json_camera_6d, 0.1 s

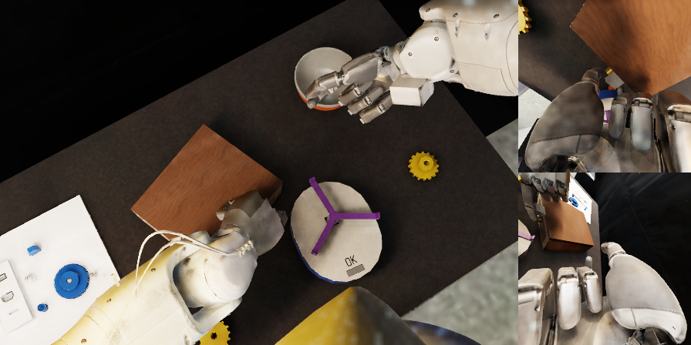R 84 -115 825, -90 44 5, -16 -22 -96, 33, tips -45 -73 196, -41 -114 199, -22 -78 99, -2 -81 93, 16 -87 81. L -9 103 889, -17 13 98, 56 -80 21, 49, tips -49 67 193, -47 130 199, -20 79 100, 0 81 94, 18 85 83. Camera 955, 0 -30 -95
{"right": {"position": [0.084, -0.115, 0.825], "rotation": [0.412, 0.870, -0.272, -0.162, -0.224, -0.961], "gripper": 0.033, "thumb": [-0.045, -0.073, 0.196], "index": [-0.041, -0.114, 0.199], "middle": [-0.022, -0.078, 0.099], "ring": [-0.002, -0.081, 0.093], "little": [0.016, -0.087, 0.081]}, "left": {"position": [-0.009, 0.103, 0.889], "rotation": [-0.810, -0.583, -0.065, 0.560, -0.802, 0.208], "gripper": 0.049, "thumb": [-0.049, 0.067, 0.193], "index": [-0.047, 0.130, 0.199], "middle": [-0.020, 0.079, 0.100], "ring": [0.000, 0.081, 0.094], "little": [0.018, 0.085, 0.083]}}

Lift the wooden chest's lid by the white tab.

{"right": {"position": [0.084, -0.115, 0.825], "rotation": [0.410, 0.871, -0.272, -0.160, -0.225, -0.961], "gripper": 0.035, "thumb": [-0.045, -0.073, 0.196], "index": [-0.041, -0.114, 0.199], "middle": [-0.022, -0.078, 0.099], "ring": [-0.002, -0.081, 0.093], "little": [0.016, -0.087, 0.081]}, "left": {"position": [-0.008, 0.103, 0.890], "rotation": [-0.810, -0.583, -0.068, 0.560, -0.802, 0.207], "gripper": 0.039, "thumb": [-0.047, 0.071, 0.192], "index": [-0.046, 0.127, 0.198], "middle": [-0.020, 0.079, 0.100], "ring": [0.000, 0.081, 0.094], "little": [0.018, 0.085, 0.083]}}
